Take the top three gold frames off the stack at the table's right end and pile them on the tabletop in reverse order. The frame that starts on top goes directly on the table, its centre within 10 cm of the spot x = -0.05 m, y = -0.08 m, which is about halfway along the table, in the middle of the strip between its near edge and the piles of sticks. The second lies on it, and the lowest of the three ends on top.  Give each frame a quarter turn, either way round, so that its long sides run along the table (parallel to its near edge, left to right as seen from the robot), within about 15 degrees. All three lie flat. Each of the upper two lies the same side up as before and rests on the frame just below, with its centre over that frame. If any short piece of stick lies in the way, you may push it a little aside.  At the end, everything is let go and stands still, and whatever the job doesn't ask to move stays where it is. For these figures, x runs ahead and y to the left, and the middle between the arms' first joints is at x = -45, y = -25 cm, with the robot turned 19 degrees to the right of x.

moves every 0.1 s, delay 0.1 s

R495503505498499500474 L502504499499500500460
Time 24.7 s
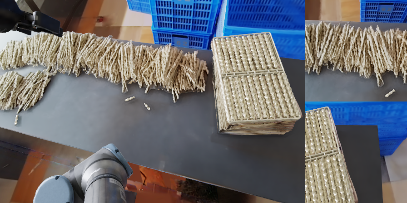C563 R609584304512588546597499476088 L426581343509587548598501480087

R489507510496498501474 L504507499499500500460
R476515522491495501474 L510518497497500501460
R465522532486493502490 L515527495495500501490
R451530544481490503487 L522539493493500502460
R442537553477488503500 L527549491491500502460
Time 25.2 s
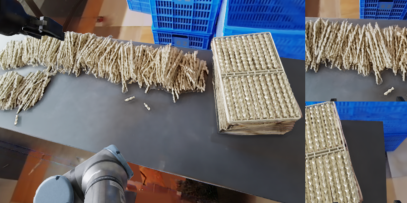C563 R604588308510591541598498479061 L428585343509589546598501480058

R435541559474487504500 L533559489490500502466
R431543562473486504500 L537567487488500502470
R433542560474486504500 L542575485487500503474
R436540558475487504500 L545581484486500503484
R447533547479489503500 L548585483485501503500
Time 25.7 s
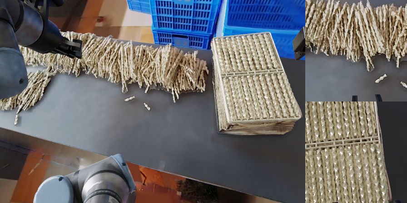C563 R585599325503598517600498493061 L438603339507593536598500480019

R457527538483491502500 L549588483485501504500
R471518525489494501500 L550589482484501504500
R482511515493497501500 L550589482484500504500
R490506508496498501500 L548587482485500504500
R495503504 L547584482485500503500
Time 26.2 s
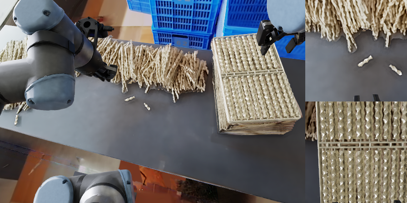C563 R574607335500600501600500501061 L453629335504598520598500480017

R498501502 L543578483486500503500
L541573484487500503500
L536564486489500503500
L531557488490500502500
L524544491492500502500
